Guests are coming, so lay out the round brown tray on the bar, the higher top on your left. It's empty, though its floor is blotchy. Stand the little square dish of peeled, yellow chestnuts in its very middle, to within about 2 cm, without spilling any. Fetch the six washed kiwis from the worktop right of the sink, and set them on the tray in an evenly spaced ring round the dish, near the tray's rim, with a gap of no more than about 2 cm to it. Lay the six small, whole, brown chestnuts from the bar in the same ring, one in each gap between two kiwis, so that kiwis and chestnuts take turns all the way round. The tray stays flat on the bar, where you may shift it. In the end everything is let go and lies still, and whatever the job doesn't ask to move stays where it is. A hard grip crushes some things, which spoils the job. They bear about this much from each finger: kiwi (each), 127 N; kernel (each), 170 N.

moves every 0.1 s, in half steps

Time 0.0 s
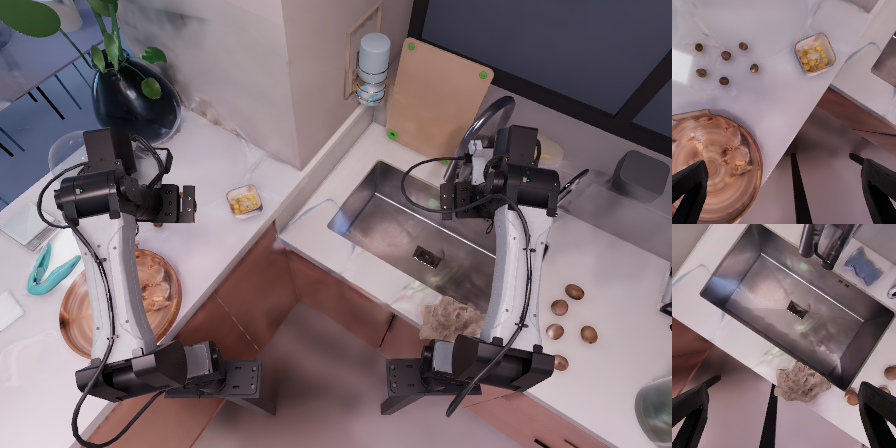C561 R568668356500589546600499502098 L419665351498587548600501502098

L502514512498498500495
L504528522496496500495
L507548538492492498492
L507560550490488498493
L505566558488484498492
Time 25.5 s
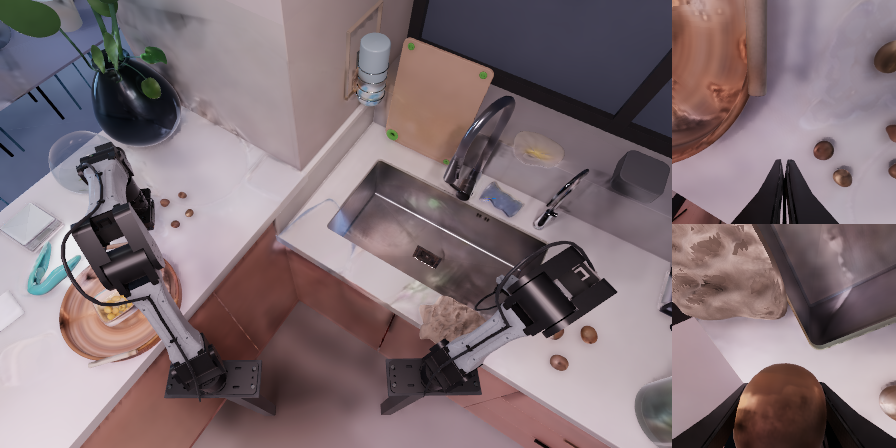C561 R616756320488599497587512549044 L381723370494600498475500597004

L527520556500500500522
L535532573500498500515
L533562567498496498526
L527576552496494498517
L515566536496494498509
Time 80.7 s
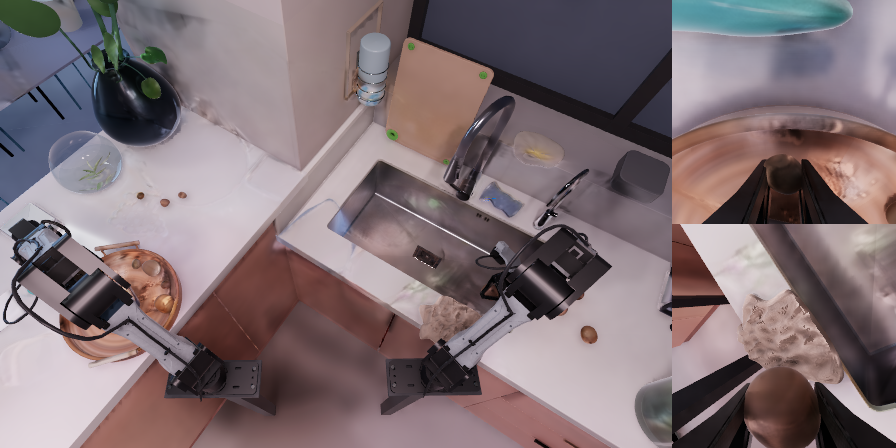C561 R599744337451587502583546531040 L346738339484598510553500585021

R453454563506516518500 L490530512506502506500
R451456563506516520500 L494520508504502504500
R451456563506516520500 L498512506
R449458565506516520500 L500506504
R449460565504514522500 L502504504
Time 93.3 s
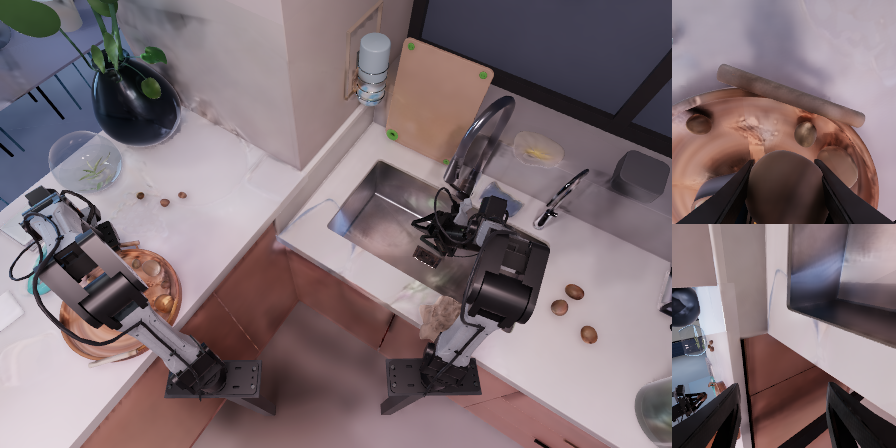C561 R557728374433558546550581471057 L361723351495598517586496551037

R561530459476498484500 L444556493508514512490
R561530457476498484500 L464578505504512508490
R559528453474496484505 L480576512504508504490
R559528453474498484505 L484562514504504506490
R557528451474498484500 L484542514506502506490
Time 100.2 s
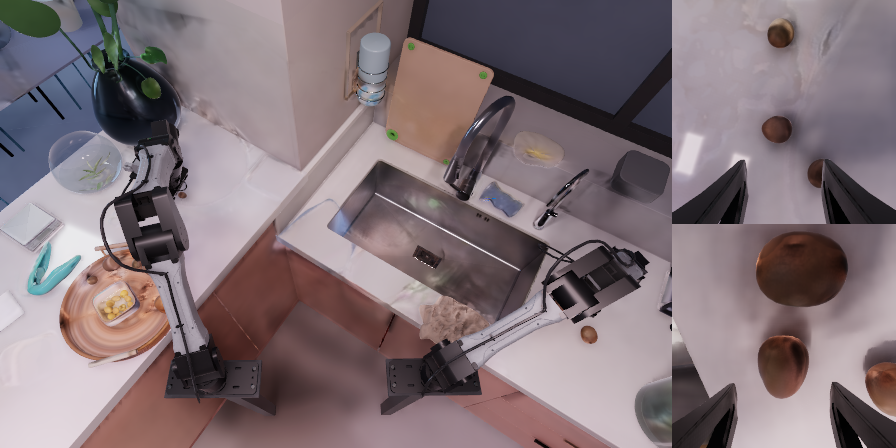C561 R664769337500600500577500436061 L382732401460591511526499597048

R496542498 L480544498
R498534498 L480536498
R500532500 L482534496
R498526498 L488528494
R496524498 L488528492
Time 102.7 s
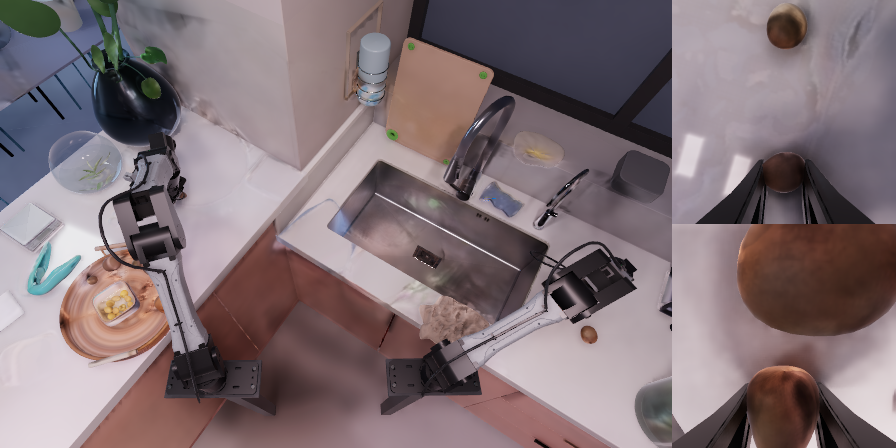C561 R664778337500600500577500436041 L378742401462592511527500596025

hold
hold
hold
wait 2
R498490498 L506484498
R498482498 L512472498
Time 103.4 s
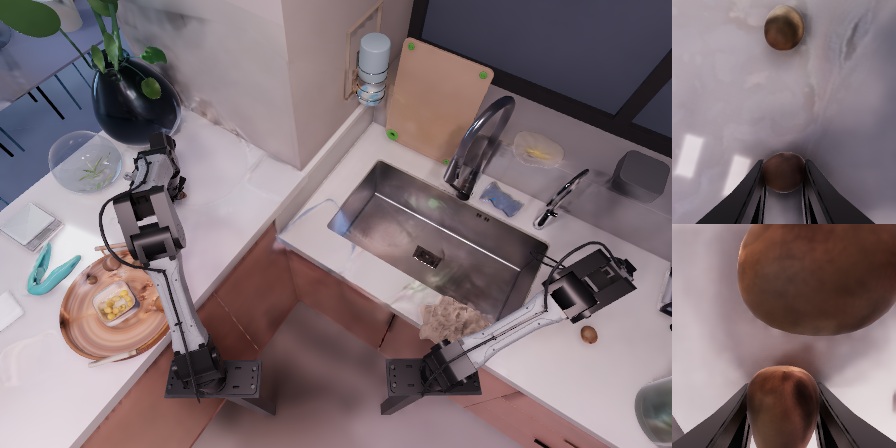C561 R664778337500600500577500436041 L378742401462592511527500596025

R496468498 L520450494
R494454496 L524428490
R488426498 L525398470504490500500
R486398502500500502500 L523368450508484500500
R486384512504498502500 L507368432512478500500
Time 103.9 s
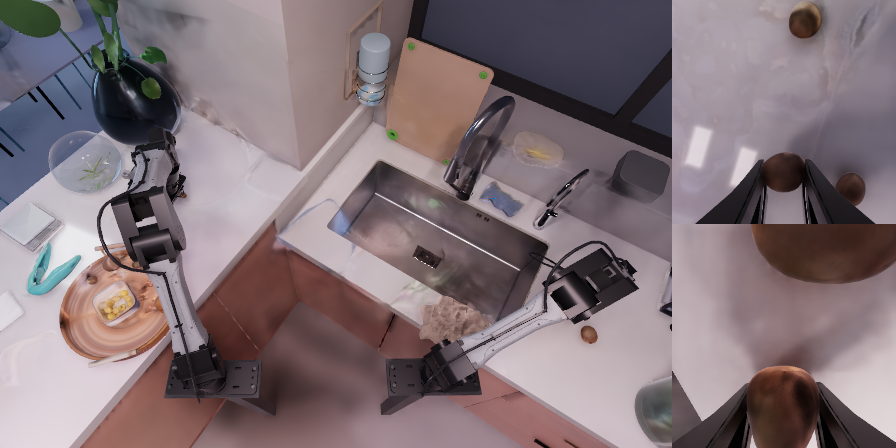C561 R660776335497600498577501436041 L380736397463593507526503597025

R486382520508498500500 L492392414510476498500
R476396522510498502500 L488430408506476496500
R458412525510498508500 L474462402502474494500
R451422529510498510500 L470474405502474494500
R449424535510498510500 L470472411504474496500
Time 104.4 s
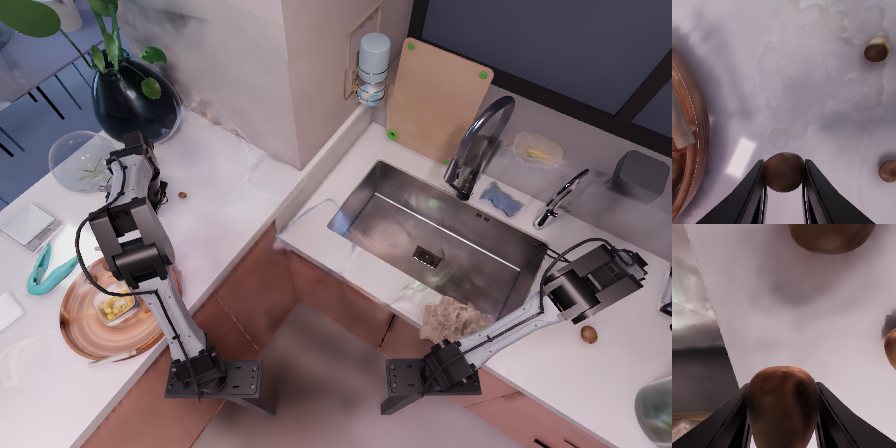C561 R655762335493600501577506437041 L377724380465594502511502599025

R443426541512498508500 L470468415508474496500
R441426545514498508500 L468468417510474498500
R441430543514500508500 L469472419510474498500
R443434543514500508500 L467474421510474498500
R441440543514500510500 L467478421510474498500
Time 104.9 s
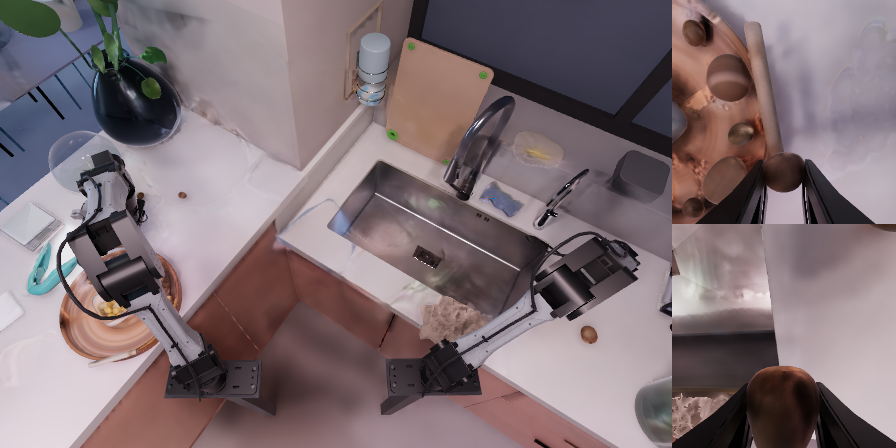C561 R645756339488599505578512438041 L370723364468595497497502600025

R439442543514500510500 L469478421510474498500
R437444545514500510500 L469478419510474498500
R435444545516500510500 L469478421510474498500
R437444545516500510500 L469478423508476498500
R437446545516502512500 L469482421508476498500
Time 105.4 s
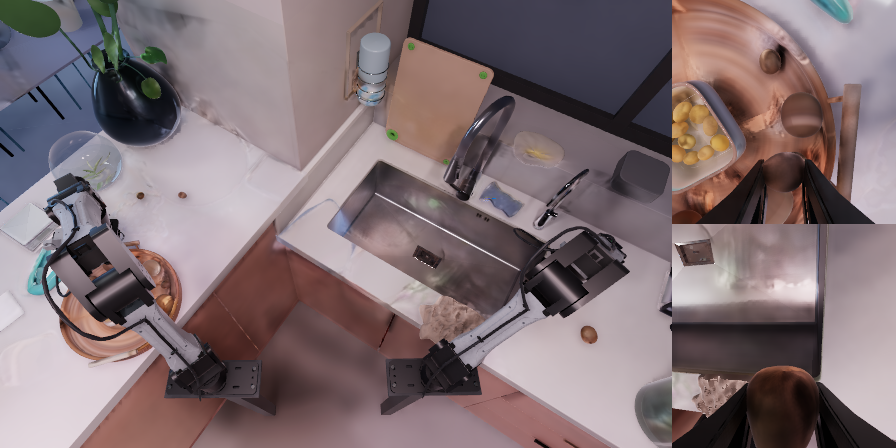C561 R632752343480597509577522441041 L361722346473596493478500598025

R439446547516502512500 L471484419506478498500
R437448545516502512500 L474484418506480498500
R435448545516500512500 L473486420506482500500
R433448543516500514500 L473488420506484500500
R435448545518500514500 L473492422504486500500
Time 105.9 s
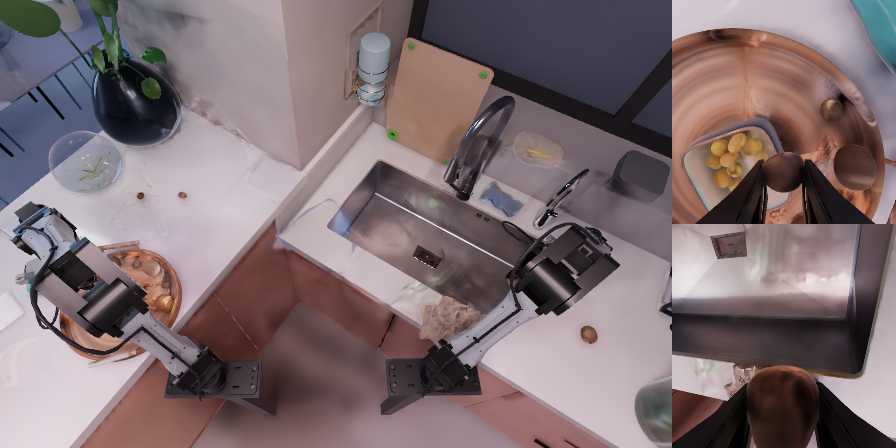C561 R621749348472595514576531443041 L353723330478597490463501593025

R435448545518500514500 L471504425504488500500
R433448545518500514500 L469514429504488500500
R435448545518500514500 L471522435504490500500
R433448547518502514500 L473540450504494502500
R431448549520502516500 L477562464
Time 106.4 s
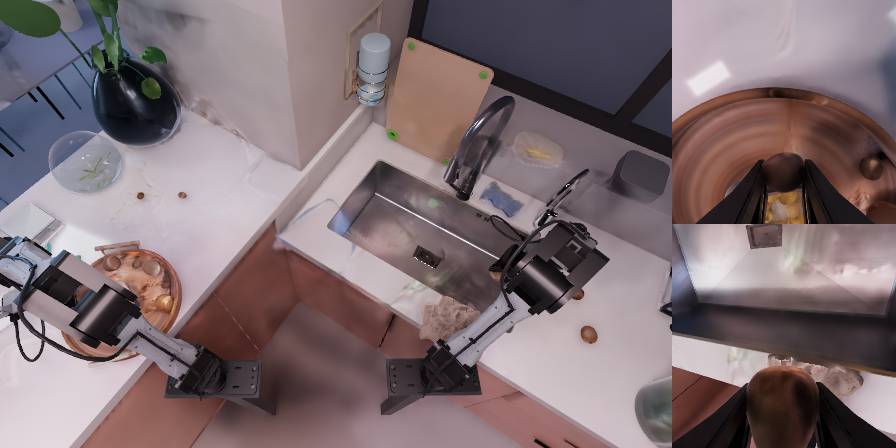C561 R609746352464591519573541446041 L347727316480597489454500589025

R437450547520502514500 L484570476502500500500
R439450547520500514500 L484566488
R441450547520500514500 L484552494
R437450547520500514500 L486538498504502506500
R435448547520500516500 L490532496
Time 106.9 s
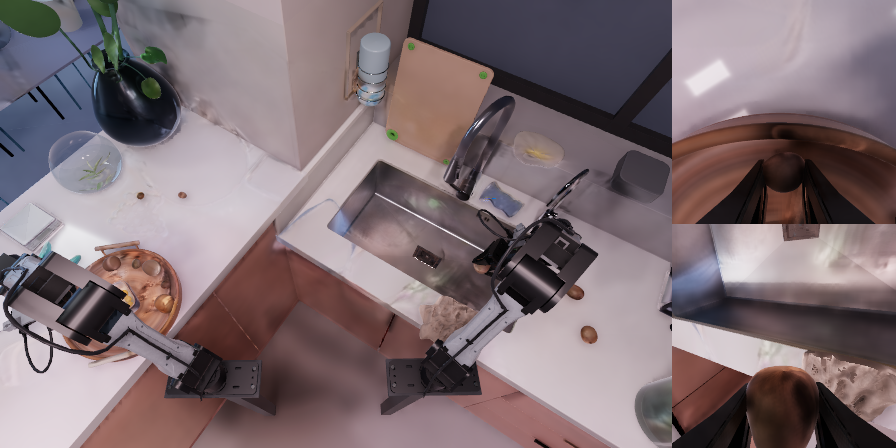C561 R597743356456586524570550449041 L344739313481598490454500589025

R435448547522502516500 L496520496
R435448547522502516500 L500512496
R435448547522502518500 L502506498
R435448547522500518500 L504506496
R435448547522500518500 L506506496
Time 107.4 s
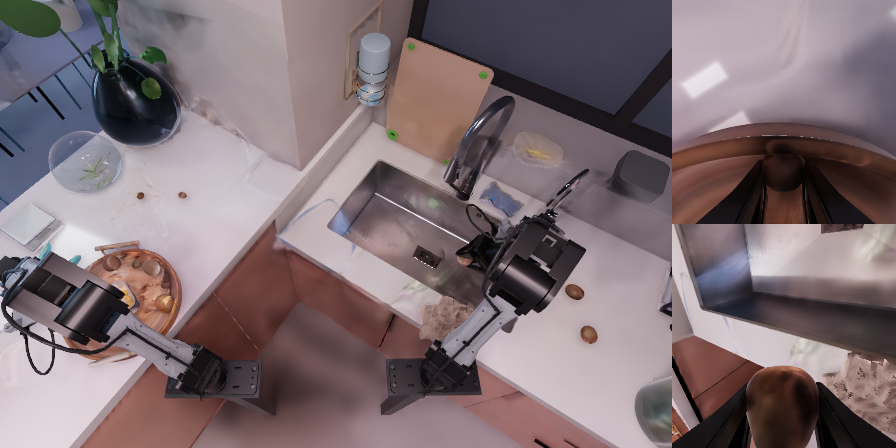C561 R585740360448580529565559453041 L343741313480597490454499589025

R433450545522500518500 L506504496
R431448543522500518500 L504500498500500500514
R433448543522500518500 L502496498500500500512
R433446543522500520500 L504486500500500500508
R433446541522500520500 L504474502
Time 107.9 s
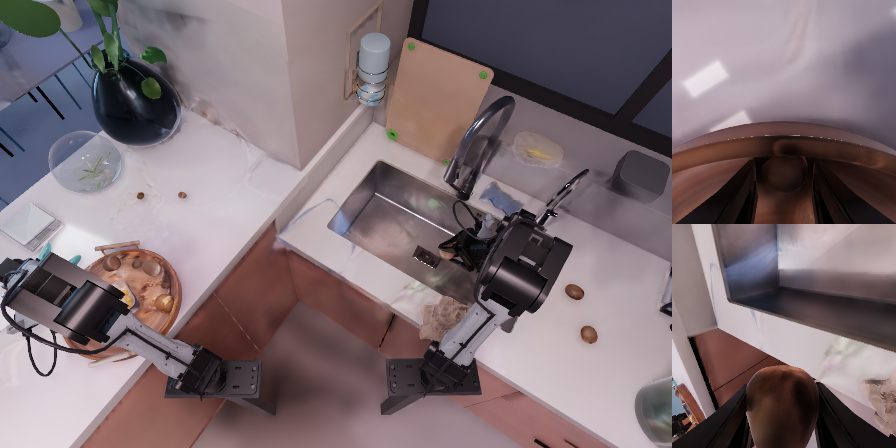C561 R574738364441574533561567458041 L344741313480598490454500589037

R431446539522500520500 L506456504
R429446539522500520500 L508438508
R429446539524500520500 L518414518502502502500
R427446539524500522500 L527400528504506500500
R433446537524500520500 L535400531504508498500
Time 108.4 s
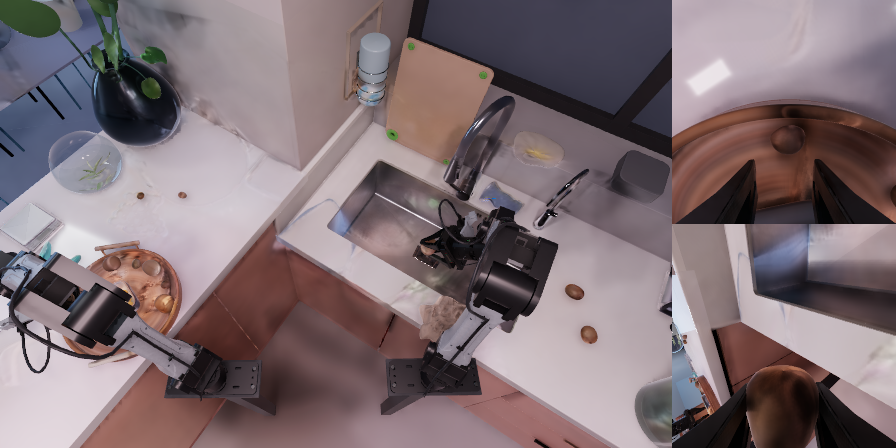C561 R560736366434565537554576463041 L347732314482598491456500590037

R433446537524500520500 L553416539504510494505
R433444537524500520500 L569430543502512490505
R431444535524498522500 L577440545502512488500
R431442533526498522500 L579446549502512488505
R429442533526498522500 L579452549504510490505
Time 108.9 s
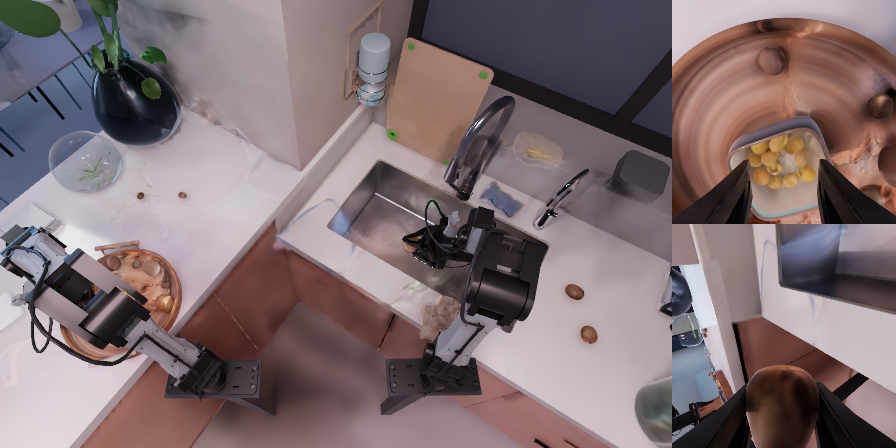C561 R549734367429558540547582467041 L357724321487599492465503594043

R431442531526498522500 L581458549504510490500
R429440533526496522500 L583464548504510488500
R431438533528496521500 L585470546502512488500
R431438531528496519500 L585474544502512486500
R429436531528496519500 L587474546502512486508
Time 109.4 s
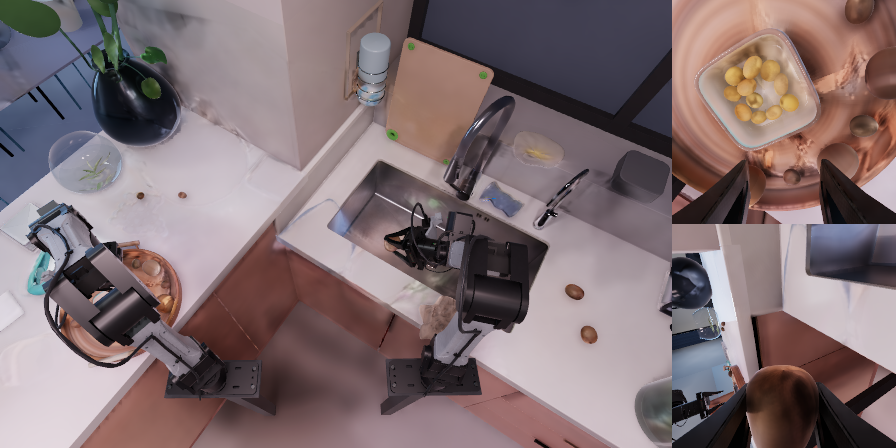C561 R535732367423548543539588472041 L374721333495600494479504598048

R429434531528496519500 L587474544504512486508
R429432531530496521500 L585474544504512486505
R431434531530498519500 L585472546504512486505
R431436529528498519500 L585472546504512484500
R431440531528498517500 L583470548504512484500
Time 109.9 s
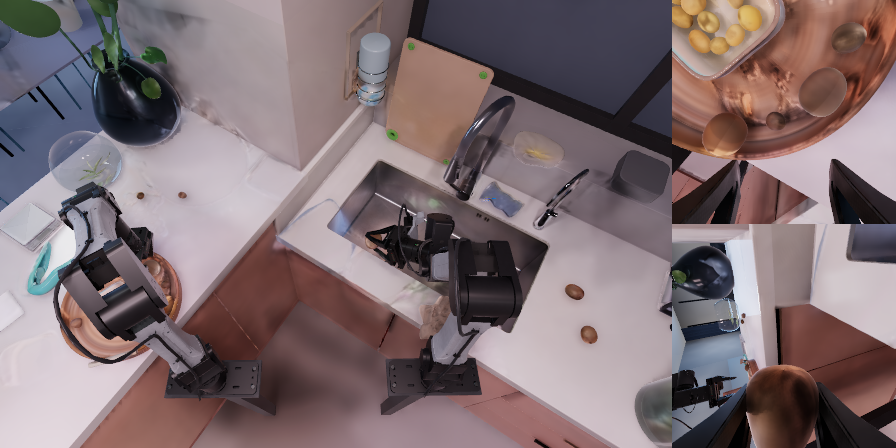C561 R522729368418537544530593479041 L390720342503600496492505600058

R431446529526498518500 L583474548504512484500
R430446527526500518500 L585478546502514482500
R432446527526500518500 L587484544500514482500
R430442525526500518500 L587486544498514480508
R430442527526502518500 L587486544498514480508
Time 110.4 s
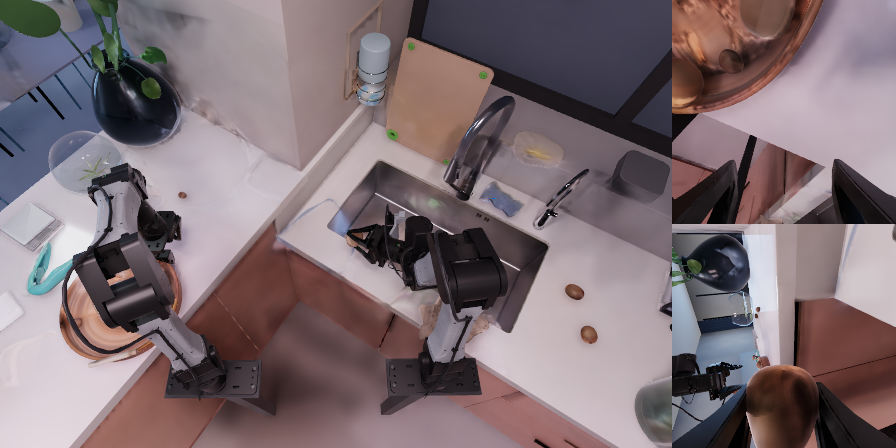C561 R510727368415528545524596485041 L405717352512599497506502600063

R430442523526502518500 L585486544498514482505
R430444523526502520500 L587486544498514482505
R430442523526502520500 L587486544496514482500
R428440525526502520500 L587486542496514480500
R427434529528502519500 L587486542496512480500
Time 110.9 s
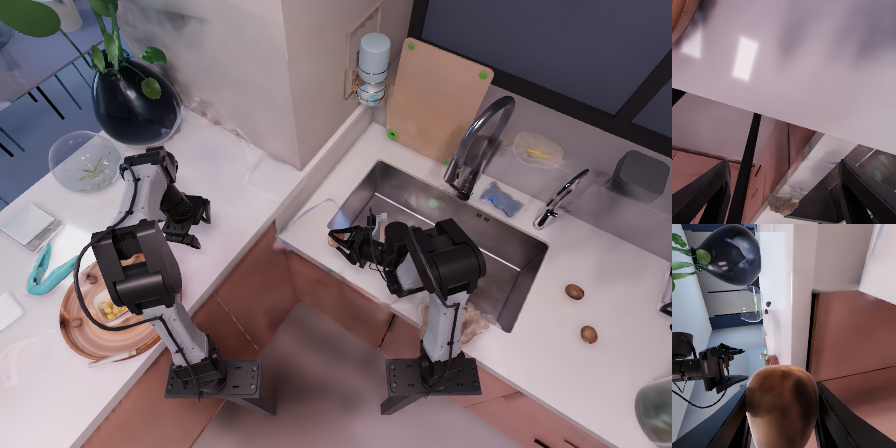C561 R498726368413522545518598488041 L420717363521598496520499598069

R425430531528502521500 L589486540496512482500
R427432529526502522500 L587486538496512482500
R426436527524502520500 L589486538496512482507
R426436527524502520500 L587486538494512482507
R427438529524502520500 L589486536494512484506
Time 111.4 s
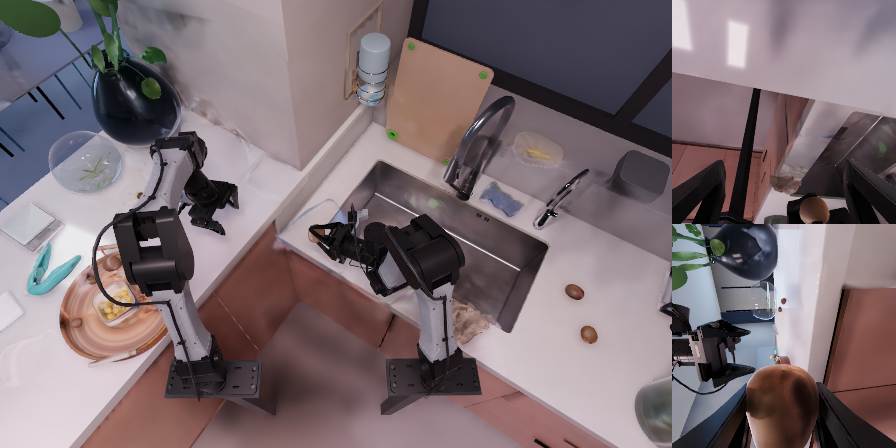C561 R485724370412514545513599495041 L435716373529596495532495595076

R427442529522502522500 L591488534494512484500
R427444533520502520500 L593490528492512484505
R429444535520502518500 L592492526492510484500
R433444535518502516500 L592496522492510486500
R441448533516502514500 L590498514492508486500
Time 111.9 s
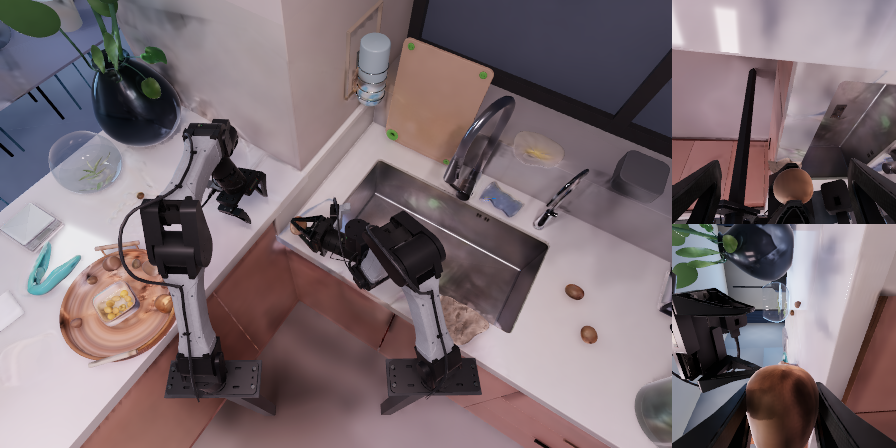C561 R474721375411507546508600500041 L452716382535593492542492590081

R454458523512500512500 L568496505492504490500
R462464519508500510500 L558502491492502492500
R466466515508500508500 L550506483492500492500
R466464513508500508500 L548510479492500494500
R466464511508498510500 L548510479494500494500
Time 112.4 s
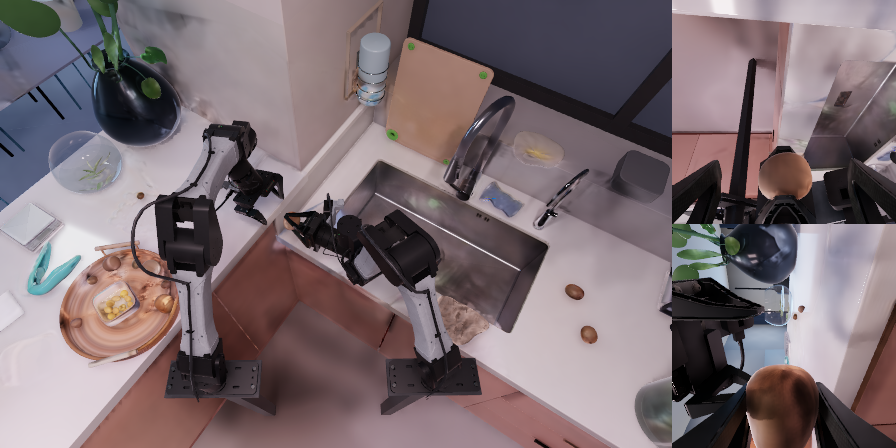C561 R470721378412506547508600501041 L460718381538592489545492589081

R470464509508498510500 L536502487496498494500
R472466509508498510500 L530496489
R472464507510498510500 L526492492
R470460507510498510500 L528492487
R470460507510498510500 L530488487
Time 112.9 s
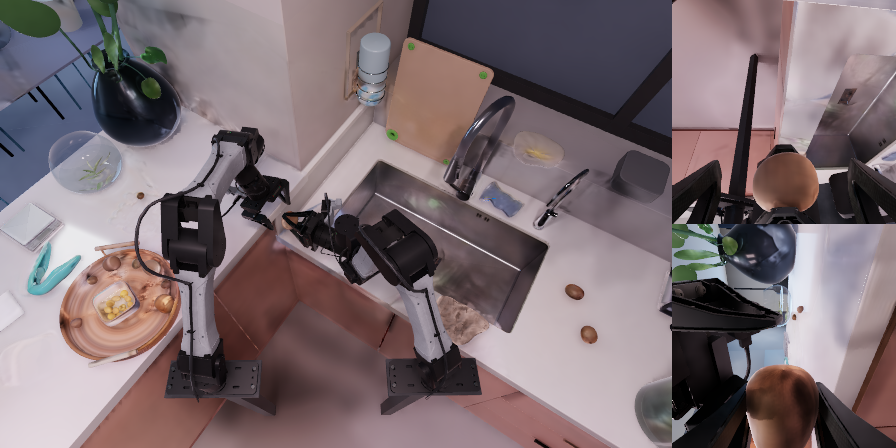C561 R469722378412507547508600500041 L465722379539591486546494589081

R472458509510498510500 L530486487
R472460509510498510500 L528482487
R474460506510498510500 L524478490
R476462504510498510500 L520474494
R476462504510498510500 L516472496
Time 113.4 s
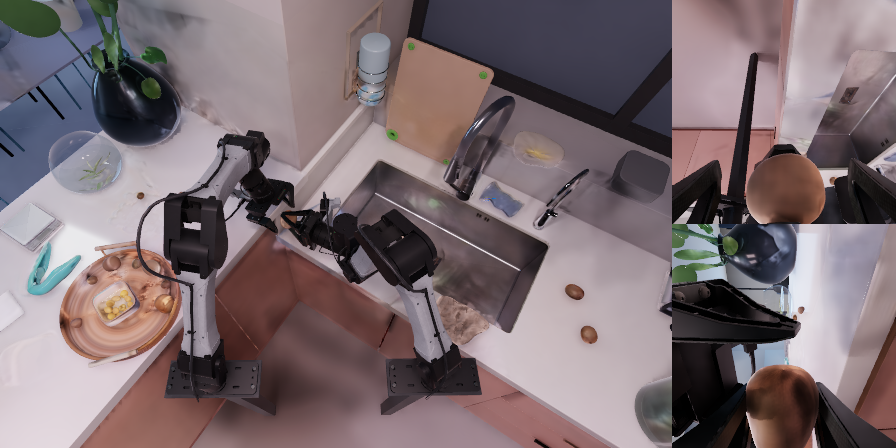C561 R468722379412507547508600500041 L467723378539591486546494589081

R476462504510498510500 L512472494
R476460504510498510500 L512474494
R482464502510498508500 L514474494
R490474502506500506500 L512476494
R498480502504500504500 L508484494
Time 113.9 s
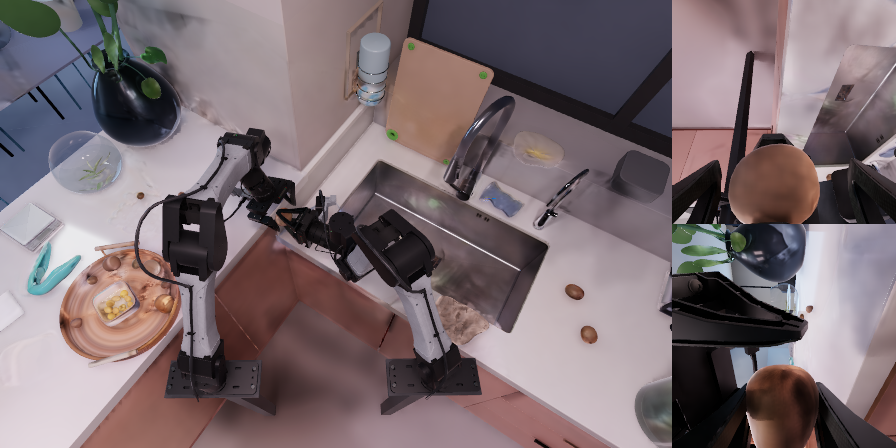C561 R465719379411504546505600503041 L468720378540591488545492589081

R500484502 L504492494
R498486500 L500498496
R500486500
R500488500
R500490500
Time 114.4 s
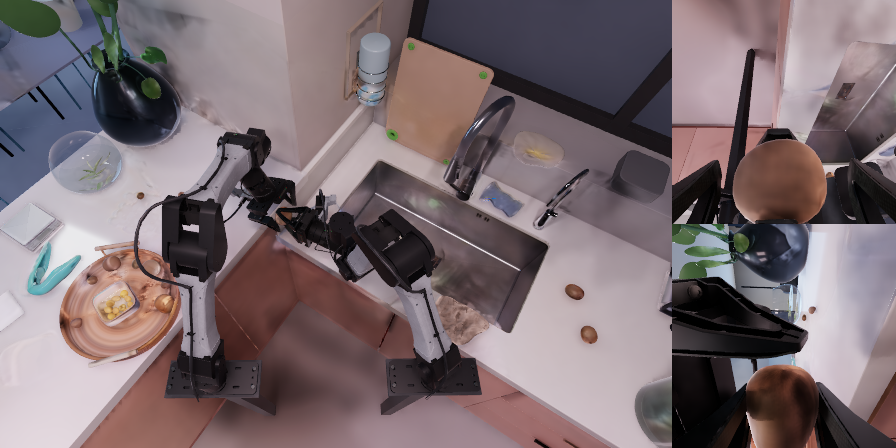C561 R465718380411503546505600503041 L469720377541591487544493589081

R500492500
R500492500
R500492500
R500492500
R500492500
R500494500
hold
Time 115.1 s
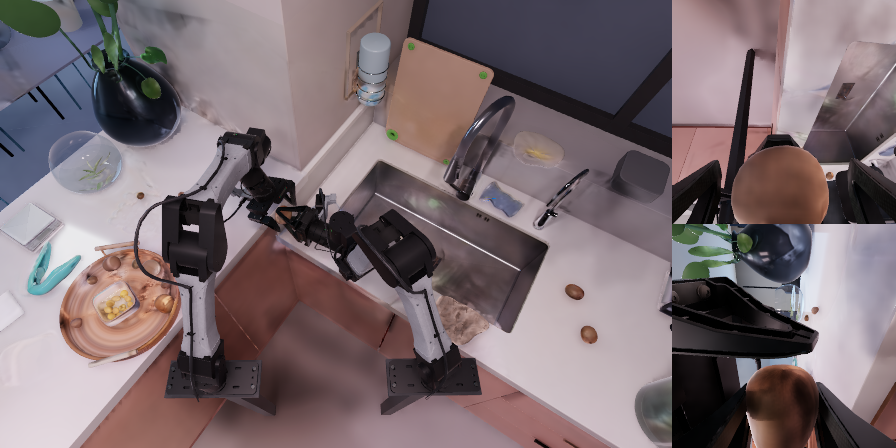C561 R465717380411502546504600504041 L469720377541591487544493589081

hold
hold
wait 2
R500502500500500500490 L500502500500502500460
L498502500500502500460
L500502500500502500460
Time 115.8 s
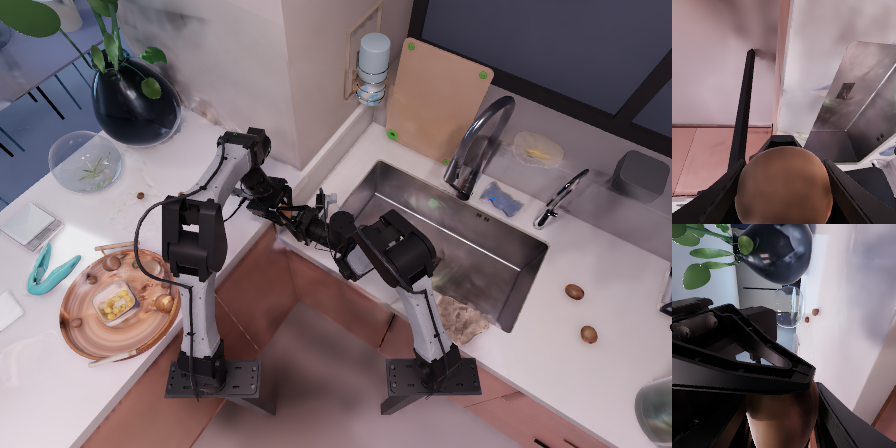C561 R465716380412501547504600504040 L469720377540591487544493589047

L500502502500500500460
L500502502500500500460
L500502502500500500460
hold
R500504498500500500519
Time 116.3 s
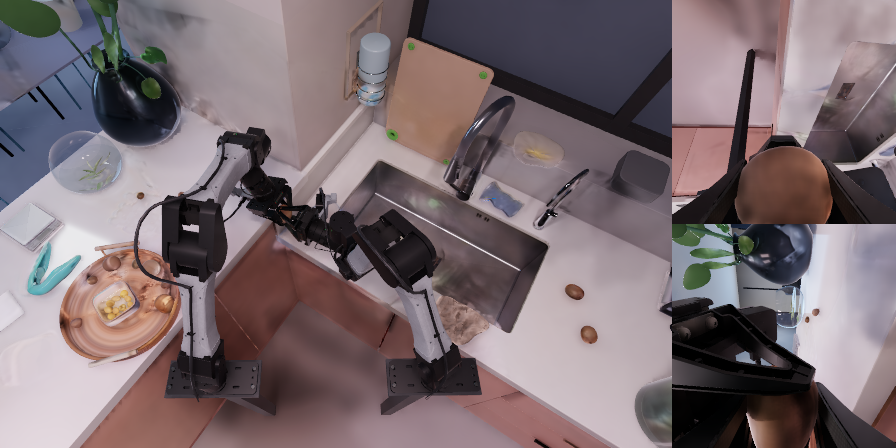C561 R465716380412501547504600505042 L469719377540591487544493589047

R500504498500500500519
R510504494500500500514 L486502504
R518508490 L472502507
R532510483 L450500509
R544512477 L430500511
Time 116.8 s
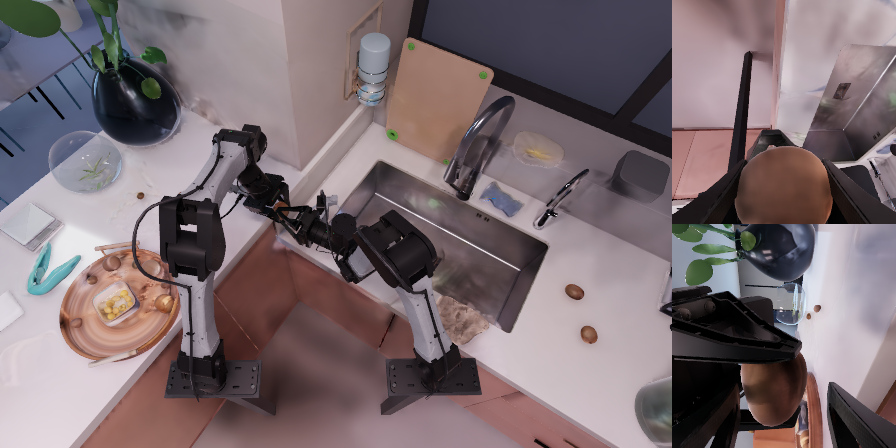C561 R466716378411500546503600506058 L467718379541591489545491589047

R558506477 L412504506496498506490
R566500481500500498500 L406506500494498508490
R568498479500500496500 L406506494494498512490
R568502481502498492500 L404506490494498514490
R568506481502496490500 L402508484496496516490
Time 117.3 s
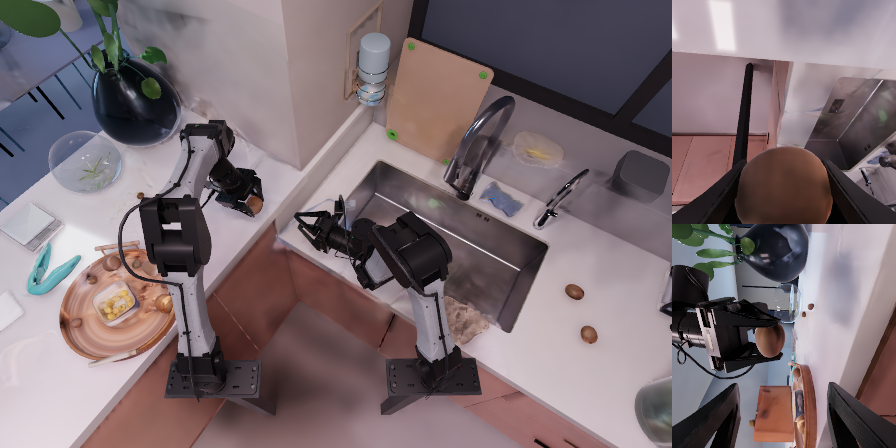C561 R479716374411502546505600505058 L448716382538592492541491591047

R566512483502494488500 L402510480494496516490
R568518485502492486500 L401508472496496516490
R568522483500490482500 L403506462496496518490
R566528483498490480500 L405504456496496518490
R566532481496490480500 L407494452500494520490
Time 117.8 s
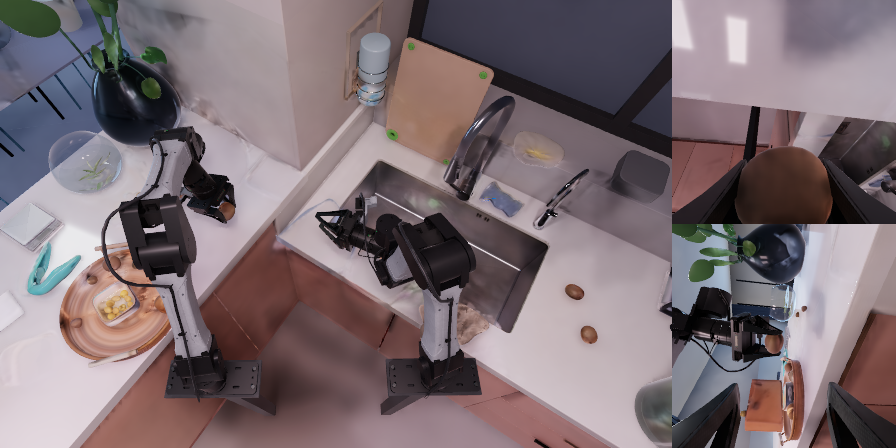C561 R492715374410506544511599510058 L430719378531595492536496593047

R564538479494488480500 L407488454502494520490
R566544479492488478500 L409490452504494522490
R566544479492488478500 L409494452504494522490
R566542477492488478500 L411500448504494522490
R564544475490486478500 L411500448504494522490
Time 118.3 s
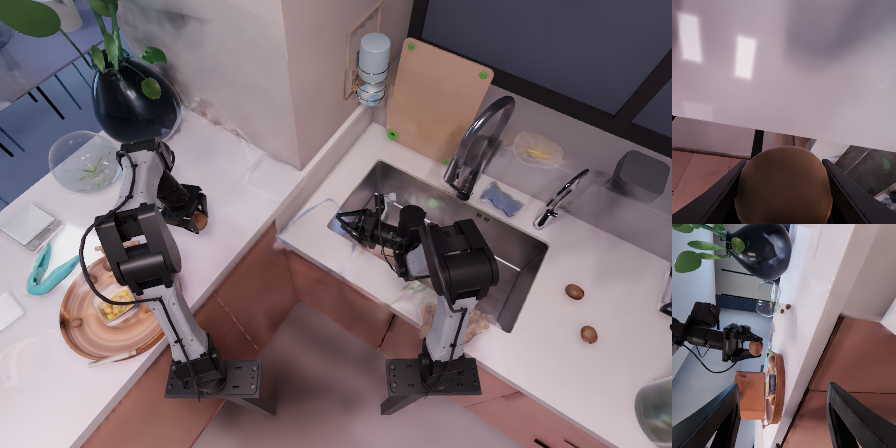C561 R505716374410514541521597513058 L414718369524597495530498595047

R564546475488486478500 L411498448504494524490
R564544477490486478500 L411498448504494524490
R562540479490486480500 L411498448504494524490
R564538477490484480500 L411500446504492526490
R564538473490484480500 L409500446502492526490
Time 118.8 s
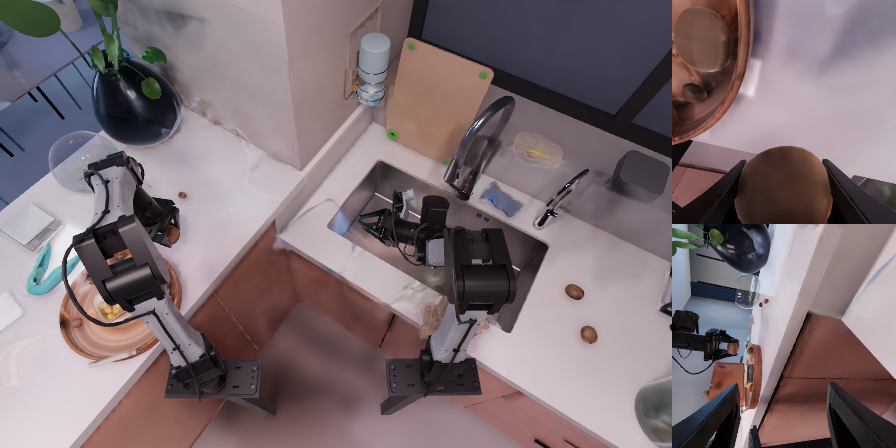C561 R519719375411526537533593515058 L398718360514599498523499597047

R561536469488484480500 L411500448502494526490
R559536463488484482500 L409500448502494526490
R559536459486482482500 L411500446502494526490
R557536457486482484500 L411500446502494524490
R557540455482482484500 L411498446502494524490
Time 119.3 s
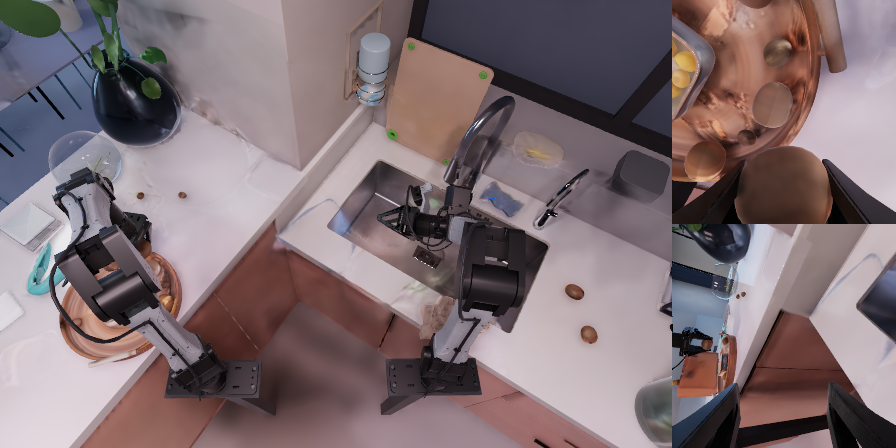C561 R533721377414537534545586521058 L382719351503600500516499599047

R555546449480484486500 L411498446502494524490
R555544449478484484500 L413500446500494524490
R557540451480486482500 L413498446500494524490
R557538451480486482500 L411500446500496524490
R555536451480486484500 L413500444500496524490
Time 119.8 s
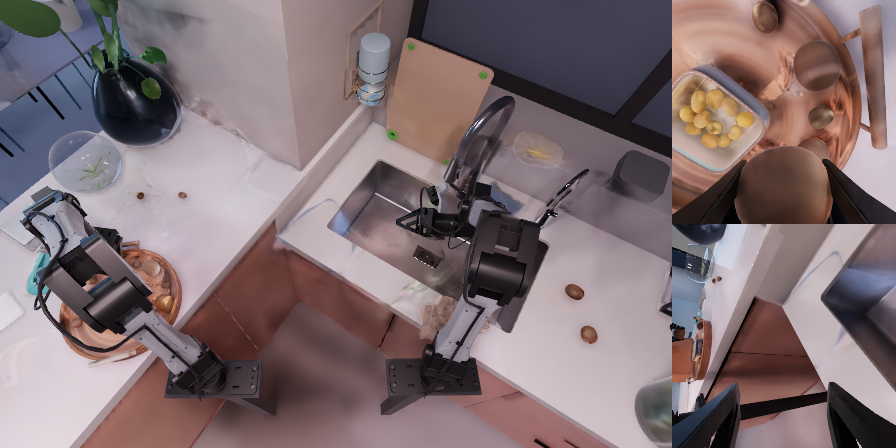C561 R545724377417547530555580525058 L368720342495600502510499599047

R555536451478484484500 L413504444500496524490
R555536451478484484500 L413508446500496524490
R555532449478484484500 L413512450500496522490
R555532447478486484500 L415526454498496520490
R555532447478486486500 L417540456498498518490
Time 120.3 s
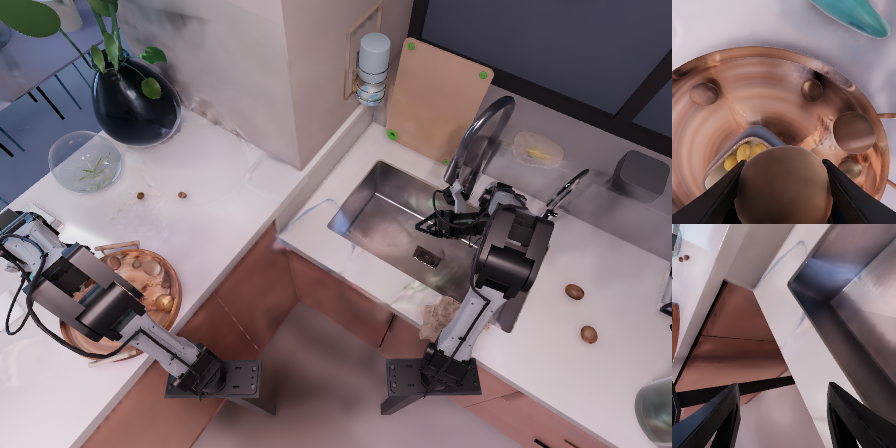C561 R560728376424560525566569530058 L351721332484599504505497600047

R553532447478486486500 L421554459496498516490
R551530447478486488500 L437572469494500512490
R549530445478486488500 L452582481494500510490
R549528445478486488500 L464578491496502508490
R549530445478486488500 L470570493496500508490
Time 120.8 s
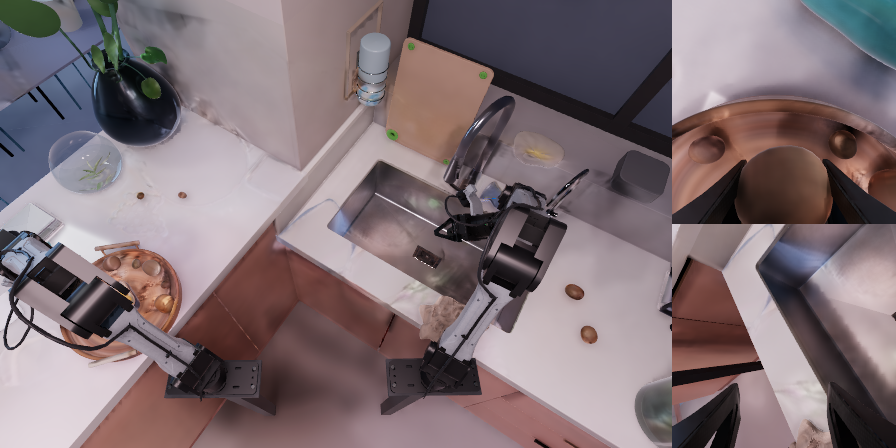C561 R573731374433571522574558535058 L343733328482598503505498600047

R549530445478486488500 L472554491496500508490
R549530443478486490500 L476544490498498508490
R549530443476486490500 L482530488496498506490
R547530441476486490500 L488522486496498506490
R545530441478486492500 L490518486496498504490
